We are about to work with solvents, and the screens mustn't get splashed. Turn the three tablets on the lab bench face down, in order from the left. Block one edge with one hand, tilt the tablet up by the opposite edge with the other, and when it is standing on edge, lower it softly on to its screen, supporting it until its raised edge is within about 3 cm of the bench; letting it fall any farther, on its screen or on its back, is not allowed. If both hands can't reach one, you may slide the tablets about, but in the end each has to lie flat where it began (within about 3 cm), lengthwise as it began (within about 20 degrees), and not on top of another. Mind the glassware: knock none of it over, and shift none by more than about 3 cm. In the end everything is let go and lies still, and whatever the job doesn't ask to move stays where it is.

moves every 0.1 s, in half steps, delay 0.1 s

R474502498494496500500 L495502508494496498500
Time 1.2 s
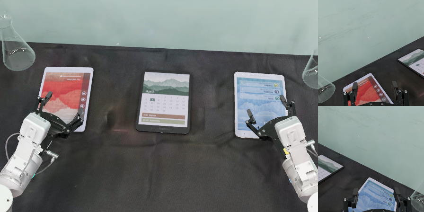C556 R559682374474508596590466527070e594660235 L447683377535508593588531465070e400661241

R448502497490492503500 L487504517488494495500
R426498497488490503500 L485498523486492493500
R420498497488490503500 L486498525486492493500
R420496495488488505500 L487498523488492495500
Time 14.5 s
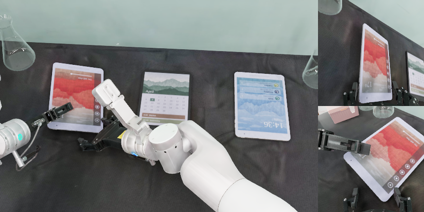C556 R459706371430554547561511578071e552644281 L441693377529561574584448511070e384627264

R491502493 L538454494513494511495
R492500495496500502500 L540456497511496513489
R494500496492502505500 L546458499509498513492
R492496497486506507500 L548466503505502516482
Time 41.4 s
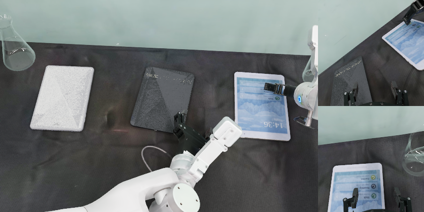C556 R578699398497575566599513490071e587635277 L523698374525536590579545459069e439647283

L532488494479520485500
L532492494477518485500
L532494494477518485500
L532496494479520485500
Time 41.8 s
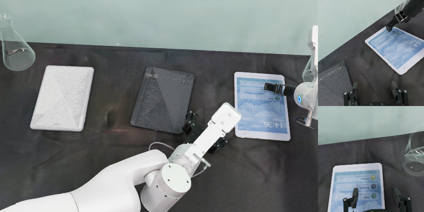C556 R578699398497575566599513490071e587635277 L530697371543547578576528442069e435644285

L528502496479518485500
L526504498477518485500
L528504498479516487500
L516500503488510493500
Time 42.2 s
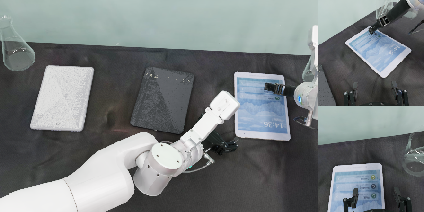C556 R578699398497575566599513490071e587635277 L537698369558553562569509428069e435641287

L516500501489508493500
L516502499488510493500
L516502499489508493500
L512502501492506495500
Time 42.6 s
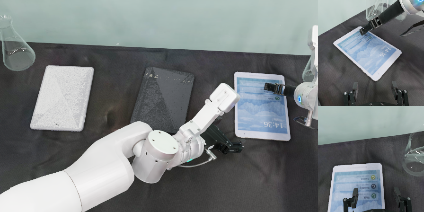C556 R578699398497575566599513490071e587635277 L541698368566554552563498422069e437640288

L508502501496504496500
L508500501496504496500
L512502499492506495500
L512502499490508495500
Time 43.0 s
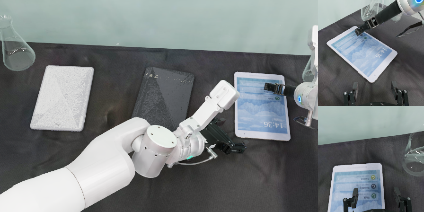C556 R578699398497575566599513490071e587635277 L544699367570555546559492420069e439639288

L506500504496504496500
L500498506
hold
hold
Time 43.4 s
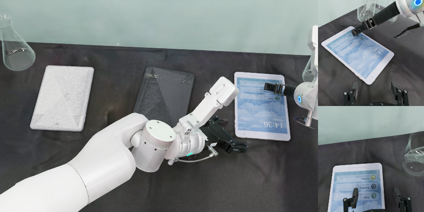C556 R578699398497575566599513490071e587635277 L545699367572554543557488419069e441639288

hold
R494514500494500500500 L502508506
R488530501490500503500 L505514510
R476530502492500501500 L507522512
R474524504494500500500 L507526514
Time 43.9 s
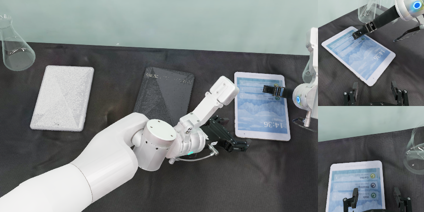C556 R577703398496577563598514489071e584634279 L545700368572554543557488419069e444639288

R468514500 L505526510
R468506498 L505522508
R474500478490494501500 L504518504
R489498459480490501500 L504514500
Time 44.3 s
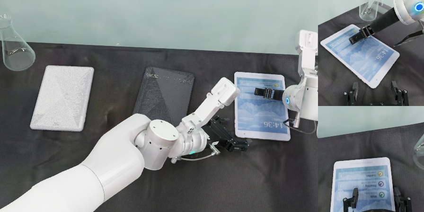C556 R572705397496579561598514489071e581634280 L547704370572554543557488419069e450639287

R499494448474484502500 L502512498
R502496446472482500500 L502510498
R498496446472482498500 L502510498
R499496448470482498500 L504510498
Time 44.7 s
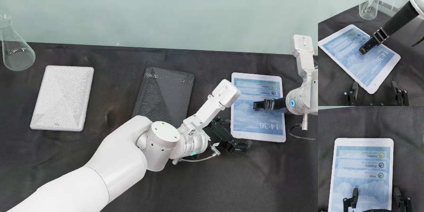C556 R570706386489589543599514498071e584632280 L547706371572554543557488419069e452639287

R503498450472482498500 L502508498
R501496458476484496500 L500508498
R498496470482488495500 L498506496
R496496476486490497500 L498506496
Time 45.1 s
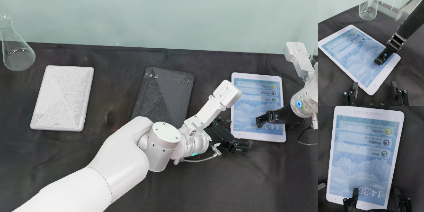C556 R570706375486596524599513507071e583626283 L548706371572554543557488419069e453639286

R499498478486492497500 L498506496
R501498480488492497500 L498506498
R505494486492492495500 L498506498
R503496488492494495500 L498506498
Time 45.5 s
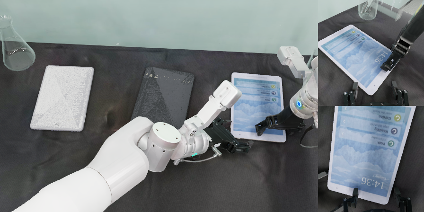C556 R569707370485598514598513511071e581621286 L548706371572554543557488419069e453639286

R503498490492496497500 L498506498
R502500498 L498506498
R502502502 L498506498
R498506502 L498506498
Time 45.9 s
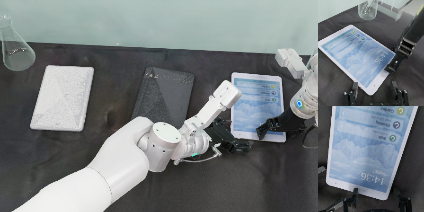C556 R570707369486599509598513513071e579619288 L548706371572554543557488419069e453639286

R498508500 L498506498
R498506498 L498506498
R498506498 L498506498
R498506498 L496506498
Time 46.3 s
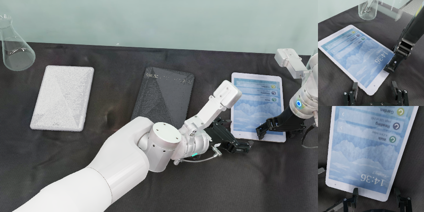C556 R570707369486599510598512513071e578619288 L548706371572554543557488419069e453639286

R498504498 L496506498
R498504498 L498506498
R498504498 L498506498
R498504498 L496506498
R498504498 L496506498
R498504498 L498506498
R498504498 L498506498
R498504498 L496506498
R498504498 L496506498
R498504498 L496506498
R498500498 L498502496498502502500
R496496498500502500500 L500498496498504502500
R494498498 L502498498
R496500500 L504500500
R496500502 L504500500
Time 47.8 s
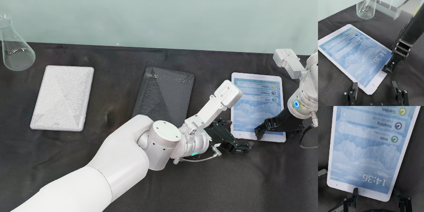C556 R569707369487599510599512512071e579619288 L548706370573555542556488418069e454639287

R496500500 L504502500
R494500500 L506502500
R492500501 L506502498
R490498501 L504502496
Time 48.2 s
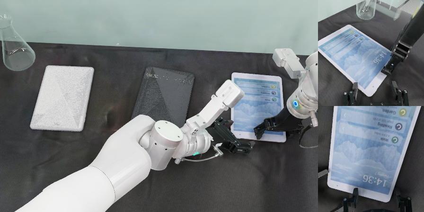C556 R569707369487599510599512512071e578619288 L549706370573554542556488418069e455639286

R484496501500500504500e498486504 L504502494
R480496501e498484504 L503502492
R476494502500498504500 L503500490
R474492502502498506500 L505500490
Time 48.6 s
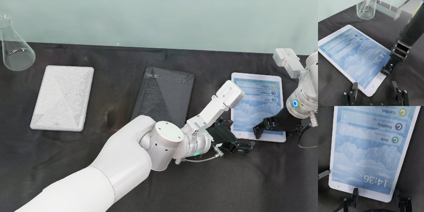C556 R568707369486599510599513511071e579617288 L549706370572555542556489418069e454639286

R476490500507500508500 L507500489
R476486500515500509500 L511500489
R474484500523500511500 L511500487
R466482500531500514500e585490450 L513500485
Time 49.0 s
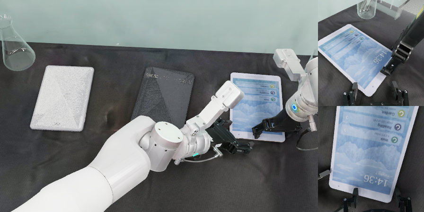C556 R567707369486598517599512511071e587618284 L548707370572555543557489418070e453639287

R460482497535498514500e581492445 L515500483
R460480495535504514500 L517500483
R456480497535510516500 L519500483
R456480497525520520500 L519500481
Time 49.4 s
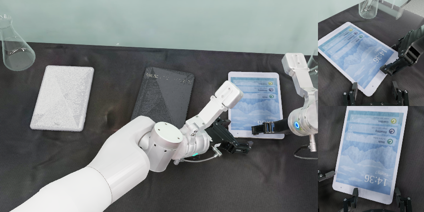C556 R566704371484589542599513509071e602618274 L548707371571555544558490419070e453639287

R458480499516526523500 L519500481
R464478502512526525500 L519500481
R470474504510524529500 L519500481
R470478502505512522500 L519500481498504498500
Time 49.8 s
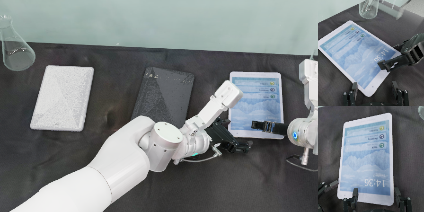C556 R566702371485581556596524490071e607621267 L547707371571555544558490419070e453639287

R474480502507506520500 L517500483498504498500
R476478504510508523500 L517500483498504496500
R480478503510508527500 L517500485498504496500
R484480501514506527500 L515500487498504498500
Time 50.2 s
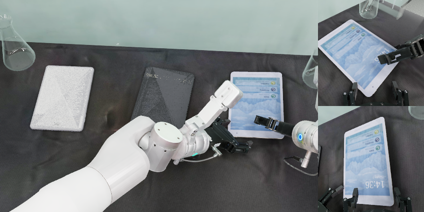C556 R567700372481576562591537482071e610622263 L547707371571555544558490419070e453639287

R488482501516504529500 L515500487
R490486497514502525500 L515500485496504498500
R488490499507500514500 L515500485
R486492499502498506500 L515500485
